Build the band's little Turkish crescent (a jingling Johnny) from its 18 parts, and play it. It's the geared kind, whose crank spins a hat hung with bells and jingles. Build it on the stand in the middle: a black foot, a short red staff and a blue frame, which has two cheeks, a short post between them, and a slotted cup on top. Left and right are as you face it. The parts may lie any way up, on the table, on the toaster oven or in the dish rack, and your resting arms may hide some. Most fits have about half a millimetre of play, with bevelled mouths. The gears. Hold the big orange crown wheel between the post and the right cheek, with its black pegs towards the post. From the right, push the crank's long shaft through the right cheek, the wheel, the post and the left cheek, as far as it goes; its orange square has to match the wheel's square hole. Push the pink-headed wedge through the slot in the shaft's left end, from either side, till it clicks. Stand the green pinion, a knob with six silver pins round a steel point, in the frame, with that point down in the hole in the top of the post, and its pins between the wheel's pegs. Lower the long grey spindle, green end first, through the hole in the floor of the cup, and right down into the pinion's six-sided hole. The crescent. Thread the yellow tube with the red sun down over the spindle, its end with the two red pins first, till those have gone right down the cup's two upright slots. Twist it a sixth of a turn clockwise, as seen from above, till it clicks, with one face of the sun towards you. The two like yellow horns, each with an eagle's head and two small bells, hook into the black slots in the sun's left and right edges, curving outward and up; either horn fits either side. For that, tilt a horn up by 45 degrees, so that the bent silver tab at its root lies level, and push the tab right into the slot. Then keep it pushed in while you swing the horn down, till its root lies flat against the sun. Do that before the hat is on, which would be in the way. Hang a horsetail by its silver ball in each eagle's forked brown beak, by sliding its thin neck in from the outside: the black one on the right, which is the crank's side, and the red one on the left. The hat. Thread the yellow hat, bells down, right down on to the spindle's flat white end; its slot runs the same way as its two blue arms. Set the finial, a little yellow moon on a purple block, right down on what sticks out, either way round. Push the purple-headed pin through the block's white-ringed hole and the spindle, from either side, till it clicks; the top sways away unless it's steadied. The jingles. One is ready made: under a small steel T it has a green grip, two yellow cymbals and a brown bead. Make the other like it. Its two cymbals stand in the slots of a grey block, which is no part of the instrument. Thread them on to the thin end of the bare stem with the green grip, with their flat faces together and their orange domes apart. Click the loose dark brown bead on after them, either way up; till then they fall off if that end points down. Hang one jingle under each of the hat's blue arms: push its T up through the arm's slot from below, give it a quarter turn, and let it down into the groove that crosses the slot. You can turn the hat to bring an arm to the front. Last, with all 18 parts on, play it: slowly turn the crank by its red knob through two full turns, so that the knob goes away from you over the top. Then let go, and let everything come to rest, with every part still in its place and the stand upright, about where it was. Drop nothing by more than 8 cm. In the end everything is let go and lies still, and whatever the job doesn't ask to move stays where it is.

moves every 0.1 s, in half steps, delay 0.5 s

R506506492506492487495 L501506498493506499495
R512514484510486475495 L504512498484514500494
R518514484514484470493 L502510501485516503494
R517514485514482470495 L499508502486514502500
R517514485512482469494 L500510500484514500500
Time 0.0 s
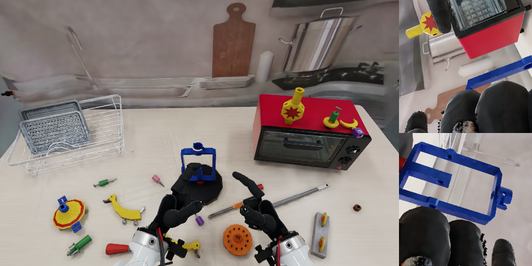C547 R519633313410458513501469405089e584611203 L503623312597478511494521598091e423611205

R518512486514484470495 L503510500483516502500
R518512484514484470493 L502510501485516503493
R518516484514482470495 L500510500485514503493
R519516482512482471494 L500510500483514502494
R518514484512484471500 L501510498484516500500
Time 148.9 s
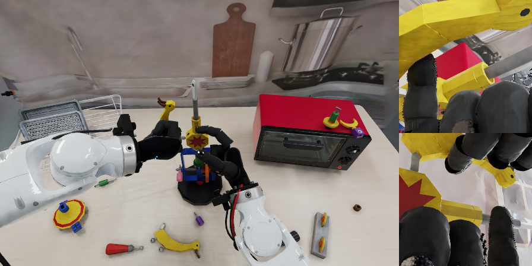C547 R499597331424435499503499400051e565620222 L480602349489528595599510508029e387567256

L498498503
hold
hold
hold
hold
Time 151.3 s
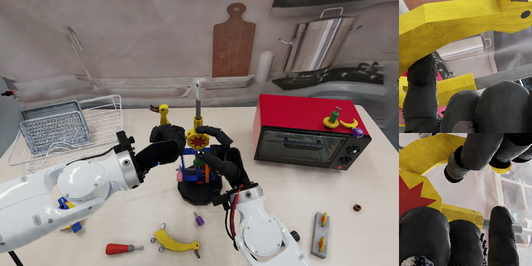C547 R499597331424435499503499400051e565620222 L482604348497527596594468512028e389576252

L501518496501500480490
L500518497
L501516496
L501516496
L501516496
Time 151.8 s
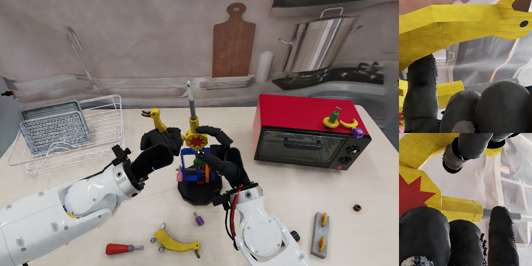C547 R499597331424435499503499400051e565620222 L480606349505524597580441510028e391582251

L501516496
L501516496
L501516496
L501516496
L501516496
L501516496
L501516496
L501516496
L507506498494500513490
L513494500496500525490
L516488500497500526490
L516484500500502523490
L515484497501502521490
L514486496499502520490
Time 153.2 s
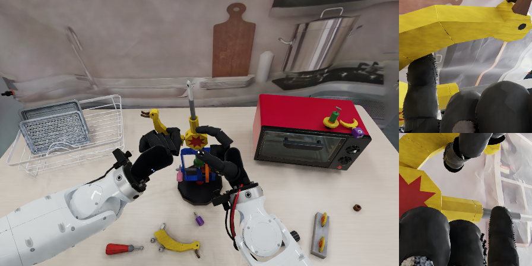C547 R499597331424435499503499400051e565620222 L480606349506522597578438510028e393584252

L512490497499502520490
L512488497501502518490
L507492498501500511490
L504494498
L501496498
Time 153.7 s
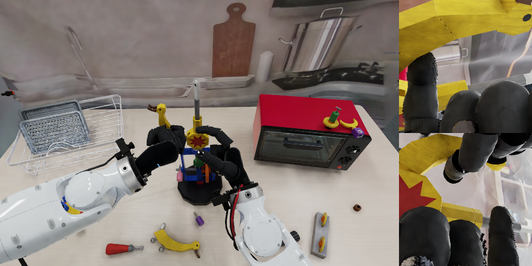C547 R499597331424435499503499400051e565620222 L483604350500525597590457511026e390579252

L501496498
L501496498
L501496498
L501496498
L501496498
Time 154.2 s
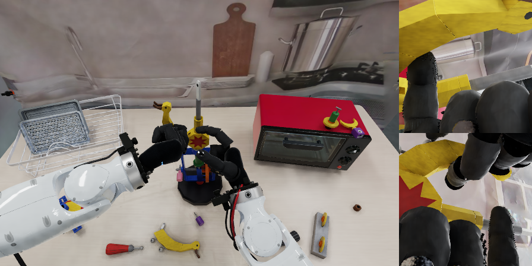C547 R499597331424435499503499400051e565620222 L484603349497525597594467511026e390577253

L503496500
L503496500
L503496500
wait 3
L497500500500498487490
L494504501499496476490
L494506501498498473490
L493508502500498474490
L493508502501498473490
L493510502501500470490
L494510501501502470490
L496510502501500473490
L499506502500500484490
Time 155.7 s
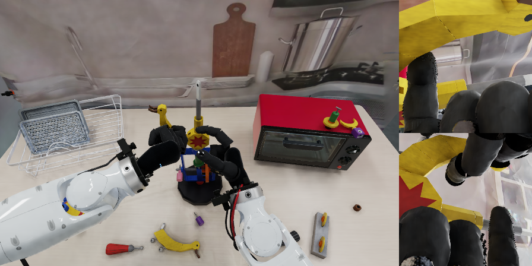C547 R499597331424435499503499400051e565620222 L483604349500526596588454513026e391580252

hold
hold
hold
L494508501500500487490
L490512500499498479490
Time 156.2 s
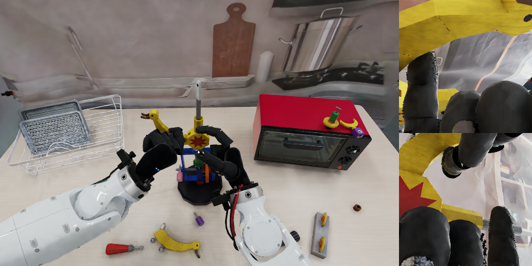C547 R499597331424435499503499400051e565620222 L482606349506525597573433513026e395586252

L490510500500498484490
L494506501499500494514
L497504500e505510491
L499508502499500502496e503510490
L501510498499500502491
L502510497
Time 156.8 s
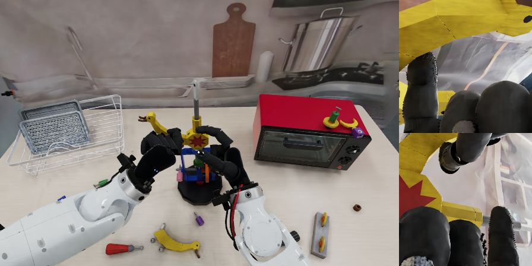C547 R499597331424435499503499400051e565620222 L481608349508525597566426513026e396588251

L501506498
L501506498
L501506498
L497506498499500502533
L494508495500500500533
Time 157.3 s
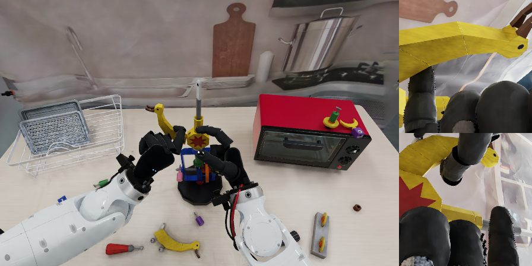C547 R499597331424435499503499400051e565620222 L480607350508524597565425513026e397590250

L489510494500500500515
L487512494
L484514498e502512478
L488510499e502514481
L488506503
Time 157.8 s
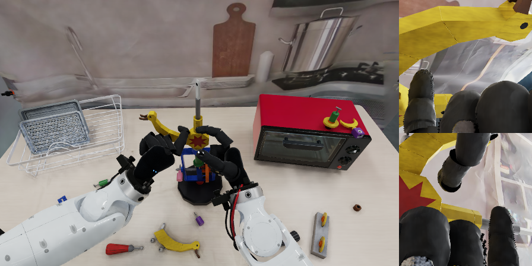C547 R499597331424435499503499400051e565620222 L481608349509524597565425513048e397590250

L492504504
L493502502
L493502502
L493502502
L493502502
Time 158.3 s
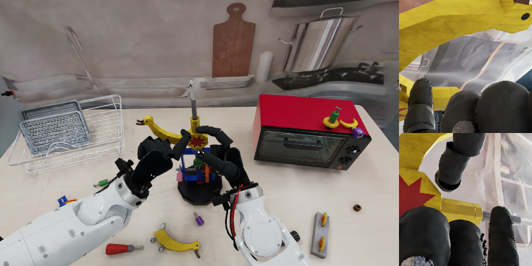C547 R499597331424435499503499400051e565620222 L480609347509524597565425512056e397592248

L496502502
hold
hold
hold
L496494476
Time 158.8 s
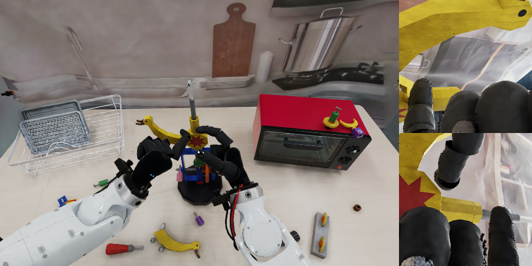C547 R499597331424435499503499400051e565620222 L479609348509524597565425512056e397591247

L496488451
L498492432492500497500
L497500426485500496500
L500502452491502498500e485496458
L501516463482502496500e491500463
L493530461472498493500
L494538452467500494500
L496542451465500493500
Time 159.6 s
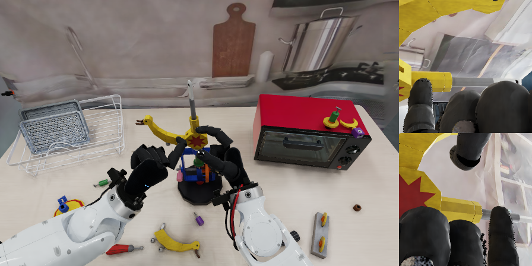C547 R499597331424435499503499400051e565620222 L477609337507529595565426518056e392588241

L497542449465500493496
L498544450464500494500
L497542452464500494500
L496542451465500493500
L496542451465500493500
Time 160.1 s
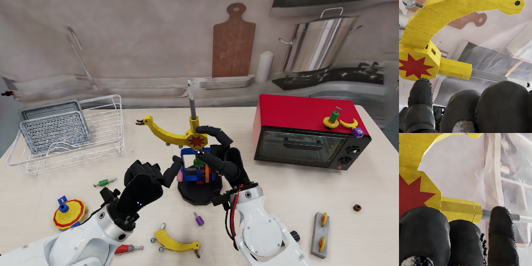C547 R499597331424435499503499400051e565620222 L475617327509551586561429536056e387584233

L497544452465500493500
L497542452467500494500
L496542451465500496500
L496542451464500494495
L496540453465500493495
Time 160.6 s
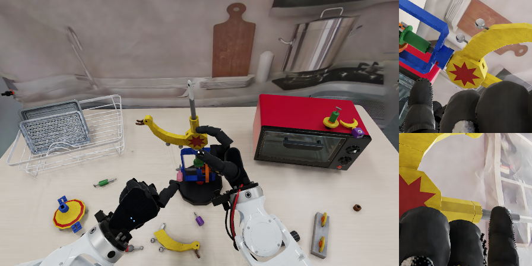C547 R499597331424435499503499400051e565620222 L473629315511575565556441558055e383578228

L496542453465500493500
L496542453467500494500
L494542452467500494500
L493542454465500493500
L495524473480500497500
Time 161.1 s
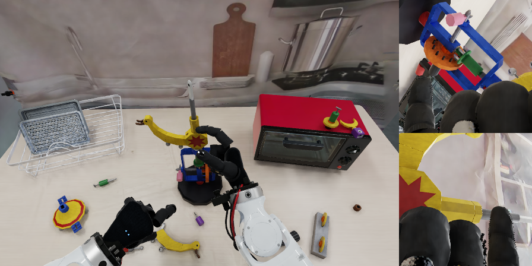C547 R499597331424435499503499400051e565620222 L471639304515590540553458574051e381573226

L495522478483500499500
L497528472478498495500e502504491
L495528473480498497500e502504491
L498514486488500499500
L499510489491500498495
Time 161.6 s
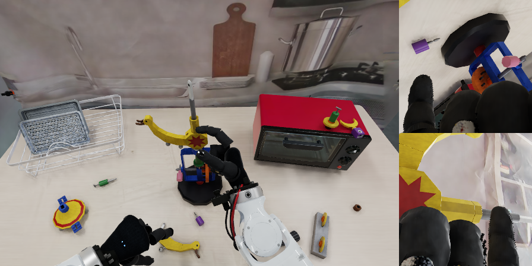C547 R499597331424435499503499400051e565620222 L469650293520597511550480584050e380570225

L497512488490500497495
L497514488490500497500
L497512490491500498500
L500510490493500499500
L500510490493500499500
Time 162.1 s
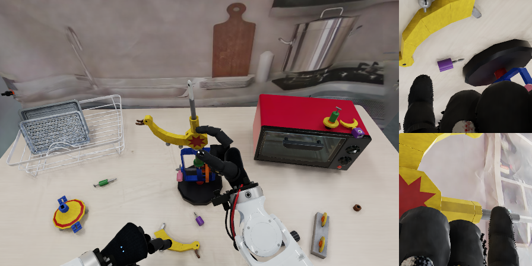C547 R499597331424435499503499400051e565620222 L468655288522597497550491586048e380570224

L500510490491498498500
L499508492493498499500
L502504494
hold
hold
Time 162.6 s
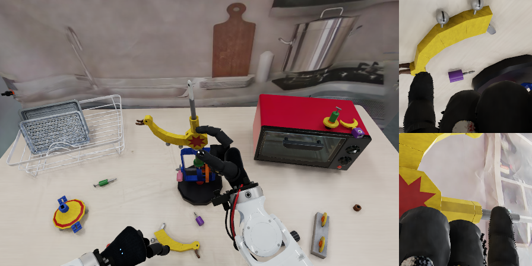C547 R499597331424435499503499400051e565620222 L468658285524596488549498587044e380570224

hold
hold
hold
hold
hold
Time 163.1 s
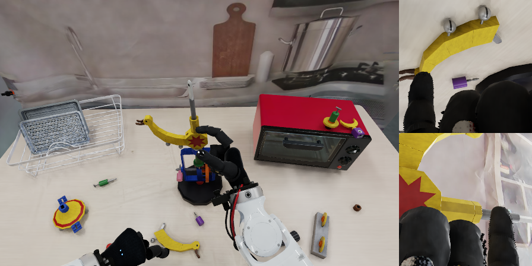C547 R499597331424435499503499400051e565620222 L467659284524596485548501587044e380571225

L513508526500502500500
L525516553502504501500
L527514569503504502500
L523518564503504502500
L521520555
L515520545503502502500
L508512529
L504516514
L503524505
L503524502
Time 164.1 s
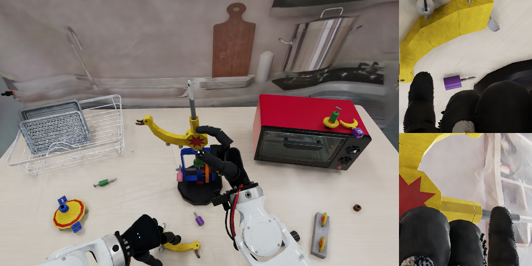C547 R499597331424435499503499400051e565620222 L475664296523596485552502585044e385582229

L501518506
L499510504
L500508503
L502512501
L502514501
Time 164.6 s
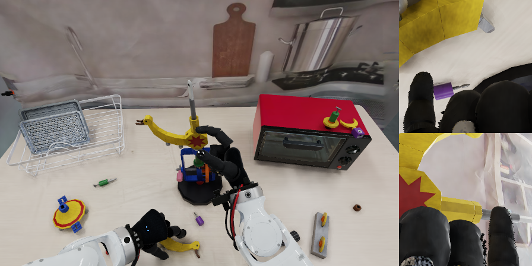C547 R499597331424435499503499400051e565620222 L476668299522597485553501585044e389587231

L500512500
L499508502500500500487
L499504502500500500487
L498502503500500500466
L496504502500500503471
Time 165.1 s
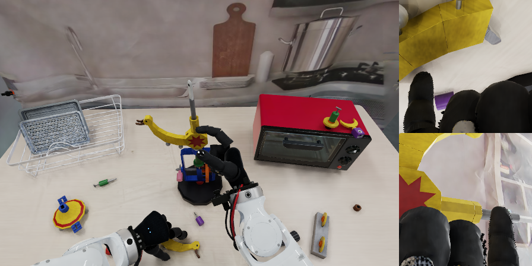C547 R499597331424435499503499400051e565620222 L477672299522597485553501585044e391589232

L495504503500498503480
L495504503499498502480
L495504503500498500480
L496504502
L496504502
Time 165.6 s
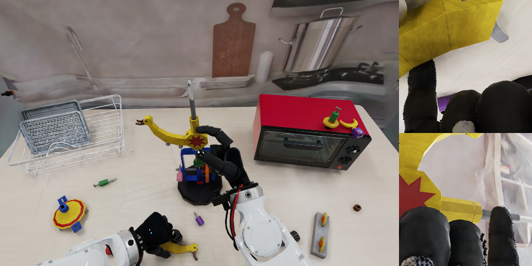C547 R499597331424435499503499400051e565620222 L477673299522596485553501585024e391590232

L494504501
L494504501
L496504502
L496504502
L494504501
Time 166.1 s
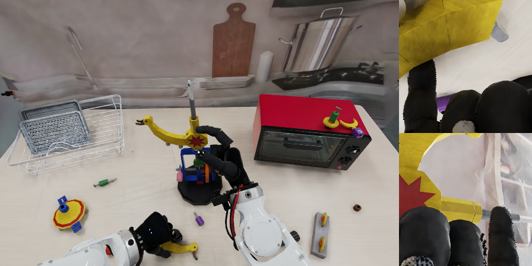C547 R499597331424435499503499400051e565620222 L477673299522596485553501585023e390589232

L494504501
L496504502
L496504502
L494504501
L494504501
L496504502
L494480501
L493456502
L490438513503494500490
L487434520503488500490
L471458533502478497490
L461482543504470495490
L453498547504464498490
L450500547504464498490
L452502548502464497490
L452500548502464497490
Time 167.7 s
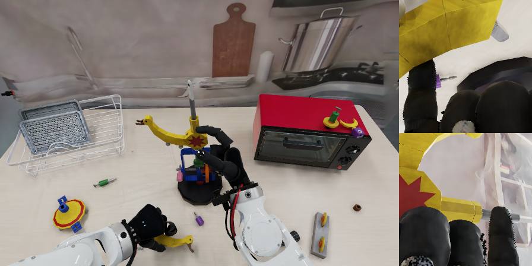C547 R499597331424435499503499400051e565620222 L473661303524596488544501590023e387585230

L452500548504464498490
L450500550504464498490
L452502548502464497490
L452500548502464497490
L472498529504478498490
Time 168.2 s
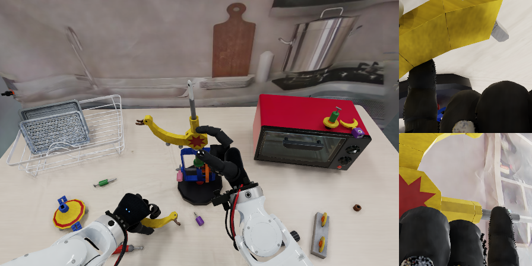C547 R499597331424435499503499400051e565620222 L461662315528596498513498599023e388585229

L479506524503484500490
L476516524501482498490
L481512521501486498490
L492514514
L497518508
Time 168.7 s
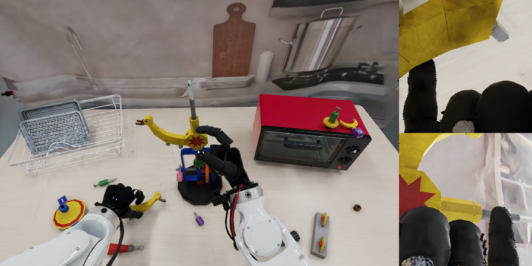C547 R499597331424435499503499400051e565620222 L450662325529595508485496599023e390589228

L496520505
L500516503
L500510503
L500508503
L500510503
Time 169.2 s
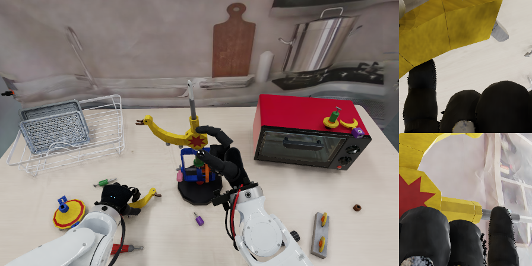C547 R499597331424435499503499400051e565620222 L447666328528595512475495597023e393593229

L502512501
L502512501
L500506503
hold
hold
